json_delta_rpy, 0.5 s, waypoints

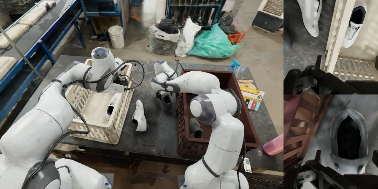R 610 -161 129, -12 -22 -97, -34 92 -16, 88. L 475 178 418, 29 0 -96, -1 100 0, 88. Camera -113 -7 1112, 61 3 -79, 2 -100 -2

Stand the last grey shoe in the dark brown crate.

{"right": {"position": {"x": 1.9, "y": 3.2, "z": -11.3}, "rotation": {"roll": 0.5, "pitch": -0.6, "yaw": 0.4}, "grip": 0.55}}
